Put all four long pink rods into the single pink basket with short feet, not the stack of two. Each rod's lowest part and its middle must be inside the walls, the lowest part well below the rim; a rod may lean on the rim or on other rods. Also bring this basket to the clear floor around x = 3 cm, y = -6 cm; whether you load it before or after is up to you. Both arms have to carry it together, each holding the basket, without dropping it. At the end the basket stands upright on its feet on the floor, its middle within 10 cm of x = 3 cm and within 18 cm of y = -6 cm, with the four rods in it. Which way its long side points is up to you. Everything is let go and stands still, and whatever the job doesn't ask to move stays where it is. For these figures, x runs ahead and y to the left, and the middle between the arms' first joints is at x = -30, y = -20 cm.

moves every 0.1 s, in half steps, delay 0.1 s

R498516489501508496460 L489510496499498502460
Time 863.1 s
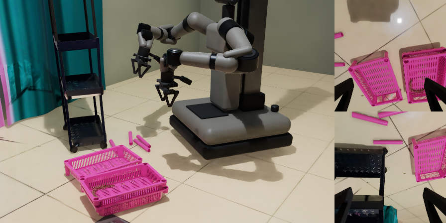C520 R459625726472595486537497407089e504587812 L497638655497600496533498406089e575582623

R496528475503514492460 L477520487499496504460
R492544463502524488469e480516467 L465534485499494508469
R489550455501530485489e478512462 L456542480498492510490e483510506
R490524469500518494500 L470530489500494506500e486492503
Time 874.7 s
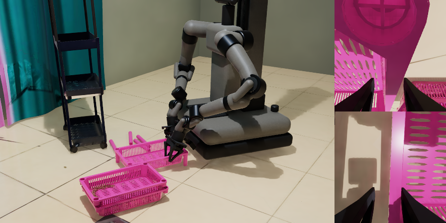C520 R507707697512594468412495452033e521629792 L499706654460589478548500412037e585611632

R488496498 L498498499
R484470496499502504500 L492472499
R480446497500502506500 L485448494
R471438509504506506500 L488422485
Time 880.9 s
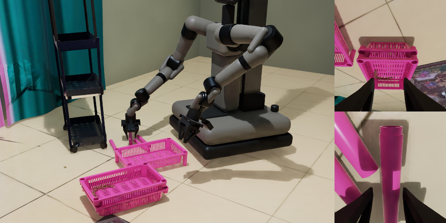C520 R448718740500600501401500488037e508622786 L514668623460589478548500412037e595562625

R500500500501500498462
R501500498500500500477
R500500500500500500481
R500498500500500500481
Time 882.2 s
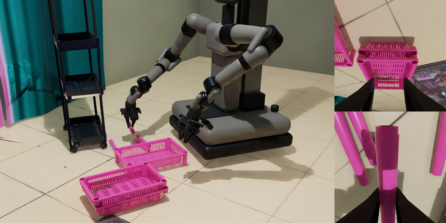C520 R449698731495600500405496470019e504613792 L514668623460589478548500412037e595562625

R516488427497476503490
R515490418496474505490
R512498451499484502490
R514498450499482502490
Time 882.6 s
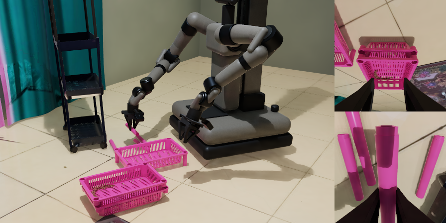C520 R452696717493600497411492456019e502613786 L514668623460589478548500412037e595562625

R514496439499476504490
R519496426497474501490
R513494447497484501490
R510494450499484502490
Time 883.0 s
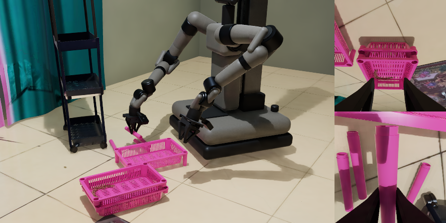C520 R454695705492599494418490443019e501614780 L514668623460589478548500412037e595562625

R513498441499478504490
R521498427497472503490
R516494446496482500490
R510496450497484501490
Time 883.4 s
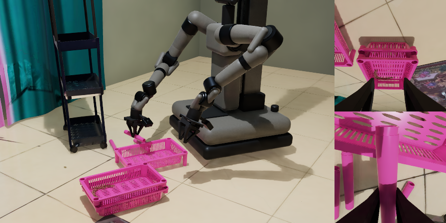C520 R457695694491599492427488432019e500615773 L514668623460589478548500412037e595562625

R511498442499480504490
R517496425497474503490
R516492440495480502490
R509496446495484502490e504508465
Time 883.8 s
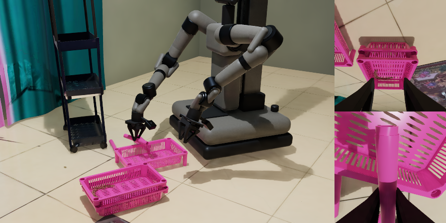C520 R459694683491599489438486423019e500615766 L514668623460589478548500412037e595562625

R512504438497480503490
R519506426496478500490
R518498439496484500490
R510516450495486502490
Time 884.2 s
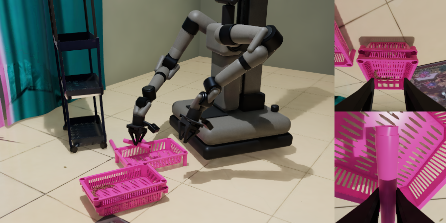C520 R461695671491599486449484416019e501616757 L514668623460589478548500412037e595562625

R507538453495484502490
R510542457496484500490
R514538469496490499490
R508532477496496500490
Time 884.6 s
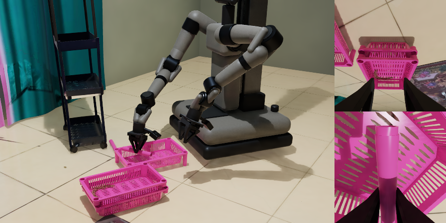C520 R462702664491598484458482411019e503616747 L514668623460589478548500412037e595562625

R503532491
R506530496498498499490
R505520491
R503514491
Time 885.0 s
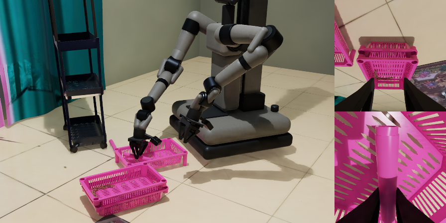C520 R462709663491598483459481411019e504616741 L514668623460589478548500412037e595562625

R503512491
R505514493498498499490
R505514493
R505514493
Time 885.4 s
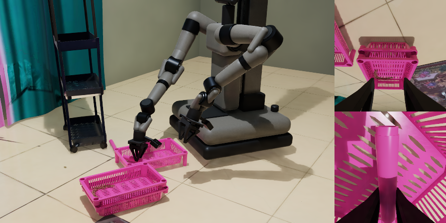C520 R462712662491598483460481410019e505615738 L514668623460589478548500412037e595562625

R505508493
R507502494
R504500495
hold
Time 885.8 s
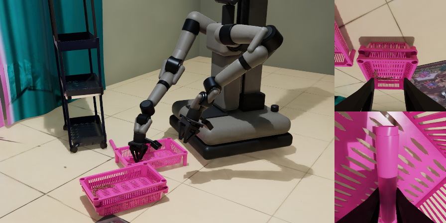C520 R462713662491598483460480410019e506614735 L514668623460589478548500412037e595562625

hold
R503500497
hold
hold
R500500500500498500515
R500500500500498500515
R498500499500500500514
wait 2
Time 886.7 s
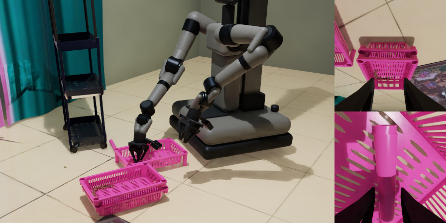C520 R462713662491598482460480410032e506614735 L514668623460589478548500412037e595562625

hold
hold
R500474500
R500448500
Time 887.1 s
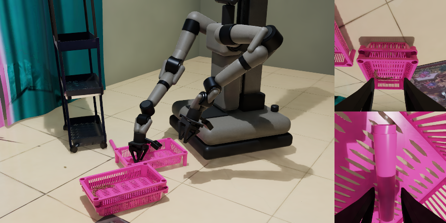C520 R463713661492598481461480410033e505614736 L514668623460589478548500412037e595562625

R488414510506512502500
R480398525511522504500
R489418541511520504500
R491440554509518503500
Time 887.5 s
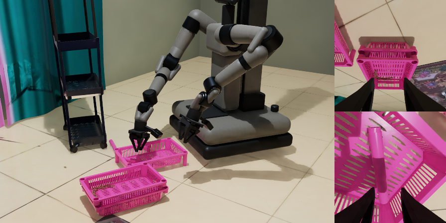C520 R463695661489598484454481414033e501613748 L514668623460589478548500412037e595562625

R490478578511518500500
R491504586511518500500
R496512573509514499500e501510549
R498516568509516499500e505512544
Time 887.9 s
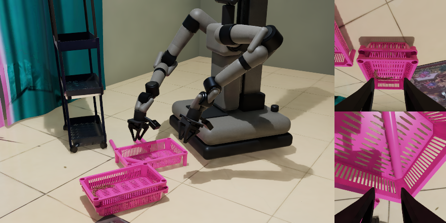C520 R461689673486598490444484419033e498611759 L514668623460589478548500412037e595562625

R499522572509518499500
R497524578509518499500
R500520558508512496500
R505520555508512496500
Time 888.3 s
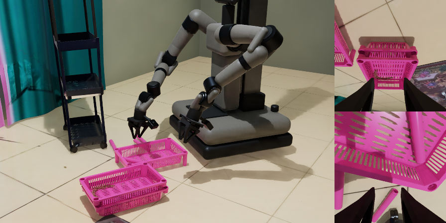C520 R460692686485599496436487425033e499613767 L514668623460589478548500412037e595562625

R504520563508516496500
R505524574510520497500
R504522559510514497500
R508520554508512496500
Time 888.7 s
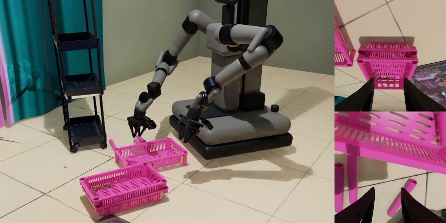C520 R459696698485599501428490431033e499613773 L514668623460589478548500412037e595562625

R506518560506516496500
R503524578508518496500
R502520558507512498500
R502516552505512498500
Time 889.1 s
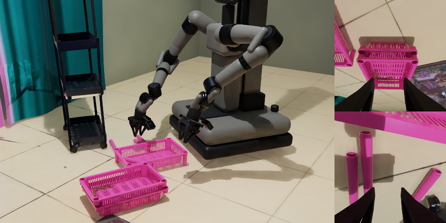C520 R459699709487599507422494438033e501613778 L514668623460589478548500412037e595562625

R500516558505516498500
R500522575506518496500
R499516555505512498500
R498514551504512500500
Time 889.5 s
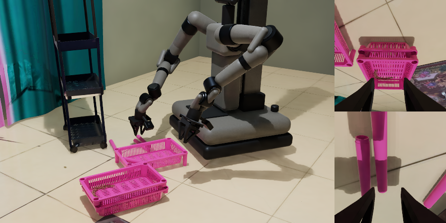C520 R459703721489599512417498445033e502613783 L514668623460589478548500412037e595562625

R499516555503514499500
R498520570505516498500
R498516557505512498500
R500512540503506499500
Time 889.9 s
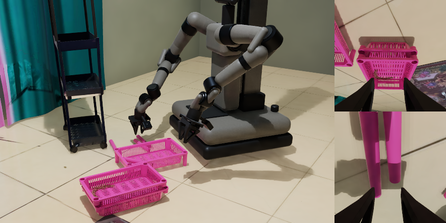C520 R459706731491598515412500452033e503613788 L514668623460589478548500412037e595562625

R499510536
R501510537e513504524
R503510533e511504521
R504508523
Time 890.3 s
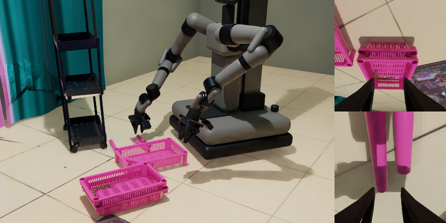C520 R458708738491598516411500454033e505613792 L514668623460589478548500412037e595562625

R503506516501502498500
R499502515
R501502515
R502506518
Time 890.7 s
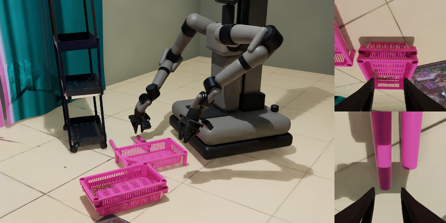C520 R458709741491598517411500454033e506613793 L514668623460589478548500412037e595562625

R503506516
R503502510
R502500505
hold
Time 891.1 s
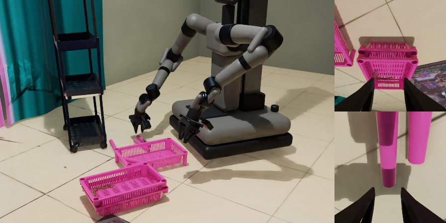C520 R458710744492598517411500454033e506613795 L514668623460589478548500412037e595562625

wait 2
R506502496498502499506
R509506493500500500506
R511510493
R508510495
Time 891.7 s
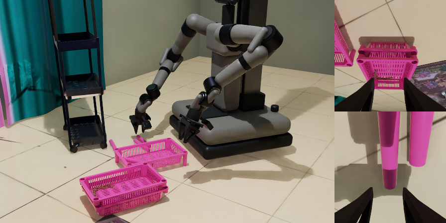C520 R459710743492598516411500454037e506613795 L514668623460589478548500412037e595562625

R508512495
R504516501
R502518505
R503518503
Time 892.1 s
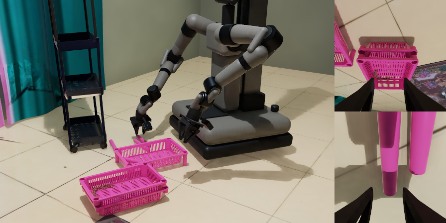C520 R460712742492598516411500454037e507614794 L514668623460589478548500412037e595562625

R502518501
R500516500
R497512501
R498512499
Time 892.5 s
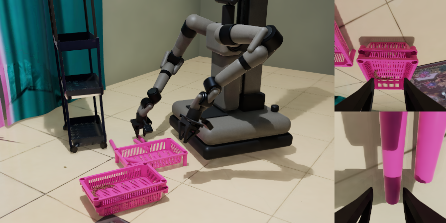C520 R460715742492598516411500454037e507616792 L514668623460589478548500412037e595562625

R498510499
R500508500
R499504502
hold
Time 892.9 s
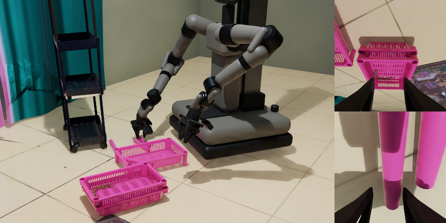C520 R460717742492598516411500454037e508617792 L514668623460589478548500412037e595562625

hold
hold
hold
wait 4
R500502500498500499462
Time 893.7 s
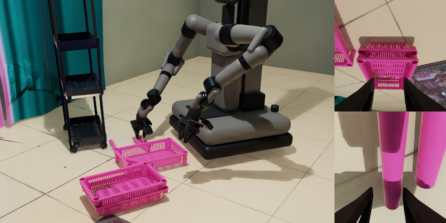C520 R460717743492598517411500454037e508617792 L514668623460589478548500412037e595562625

R500500500498500499462
R502500501500500500477
R503500499500500500482
R501500498500500500482
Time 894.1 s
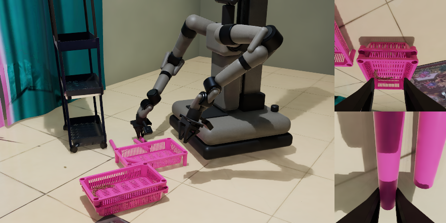C520 R460717742491598516411500454019e508617792 L514668623460589478548500412037e595562625

R500500500500500500482
R500476500
R500452500
R500420489501490498490
R494402483502484501490
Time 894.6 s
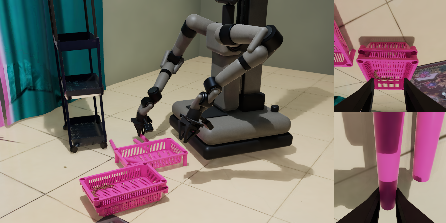C520 R461712741492598515412500452018e507614794 L514668623460589478548500412037e595562625

R494416459502482501490
R495440445502482501490
R499466429500482500490
R504482420498480499490
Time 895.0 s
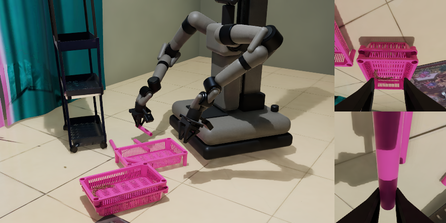C520 R459697733489598515418500443018e503607794 L514668623460589478548500412037e595562625

R507490424500480500490
R503492429502482501490
R502492426501482498490
R503492422501480498490
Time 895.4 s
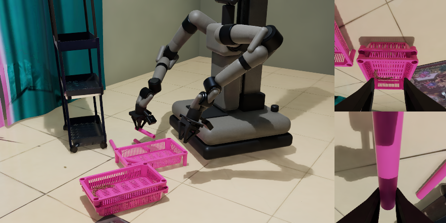C520 R460695718488598513426500433018e500608785 L514668623460589478548500412037e595562625

R502492424500480500490
R505494423500480500490
R506494426500480500490
R504494425500480500490
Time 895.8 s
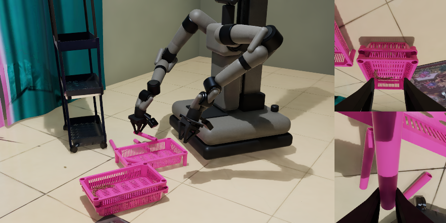C520 R460694703486598511436499423018e498610775 L514668623460589478548500412037e595562625

R504494425503482499490
R502492426503482499490
R503496422500482500490
R499500423499484502490
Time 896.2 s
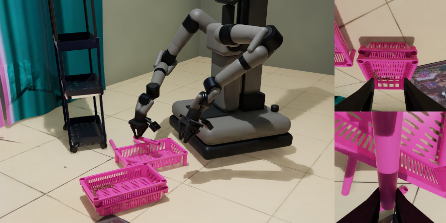C520 R461694689486598510446501416018e498611763 L514668623460589478548500412037e595562625

R501504434498486499490
R503522441498486499490
R499540451499486502490
R508540462500490500490
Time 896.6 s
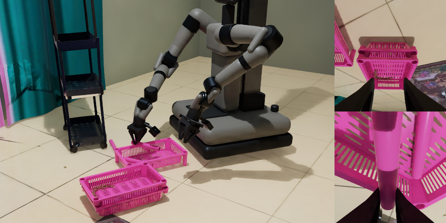C520 R459698677484598509455501411018e500611751 L514668623460589478548500412037e595562625

R510534474498494499490
R504530484
R501530492498498499490
R505528493
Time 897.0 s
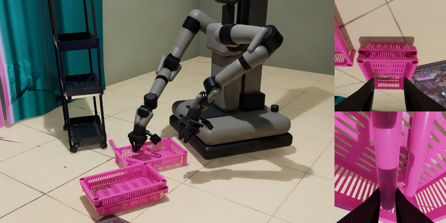C520 R460705674483598508458500409018e503613743 L514668623460589478548500412037e595562625

R503518492
R503514491
R502514494500498500490
R504514495
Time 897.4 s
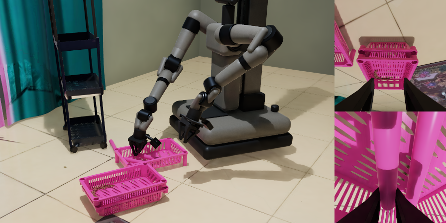C520 R460709673483598508459501409018e504613739 L514668623460589478548500412037e595562625

R504514495
R503512492
R502506494
R505500493
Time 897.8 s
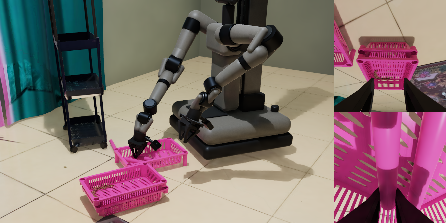C520 R460712673483598508459501409018e505613736 L514668623460589478548500412037e595562625

R502498494
hold
R501500496
R501498496
hold
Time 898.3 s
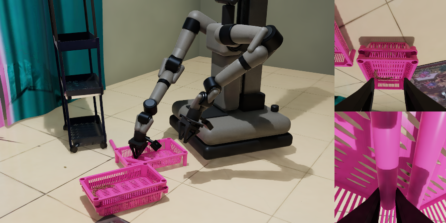C520 R460712673483598508459501409018e505613736 L514668623460589478548500412037e595562625

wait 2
R500500500500498500516
R500500500500498500516
R500500500500500500514
hold
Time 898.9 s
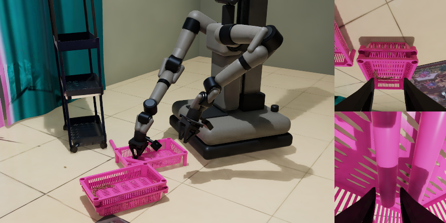C520 R460712673484598508460501409031e505613736 L514668623460589478548500412037e595562625

hold
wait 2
R500476500498502499500
R500452500499504497500
R492420510498514493500
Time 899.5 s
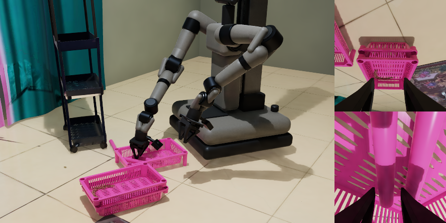C520 R462709671485599506460499408032e504613739 L514668623460589478548500412037e595562625

R487402517497524490500
R491422529497522490500
R495450537498518493500
R500480553501516492500
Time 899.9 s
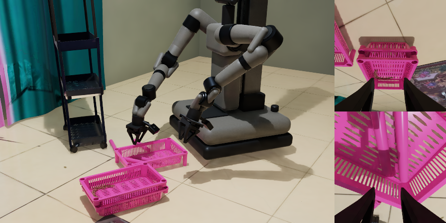C520 R461692672491600503448498415032e499610750 L514668623460589478548500412037e595562625

R502494558501514492500
R501514566497518490500
R503528573495522490500
R504536570495522490500
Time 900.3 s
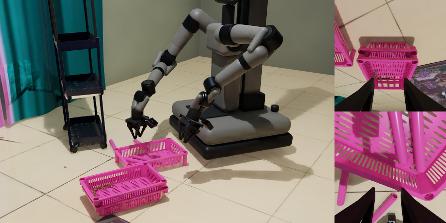C520 R461691683497600501439499421032e498611761 L514668623460589478548500412037e595562625

R501536566493522489500
R502534565491522490500
R501536566493522491500
R504540570495522492500
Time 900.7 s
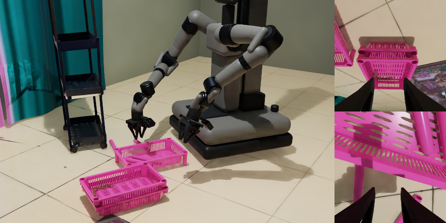C520 R462698695504600495428499431032e500615773 L514668623460589478548500412037e595562625

R505538568492522493500
R504534563492520493500
R502524546498512495500
R503518533499506497500
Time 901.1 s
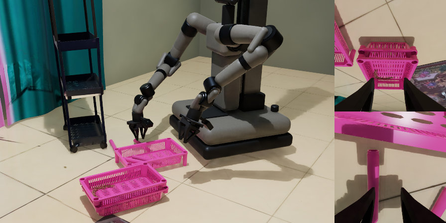C520 R462705708508599490419500441032e503617782 L514668623460589478548500412037e595562625

R502514524
R500514528496504499500
R502516530
R503512520
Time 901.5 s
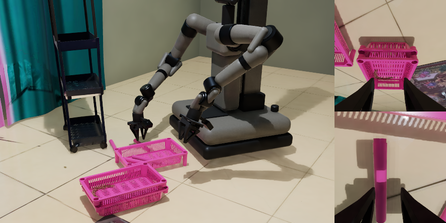C520 R463708714508599488417500444032e505618786 L514668623460589478548500412037e595562625

R502508511499502497500
R500504511
R500506513
R500508517498502499500
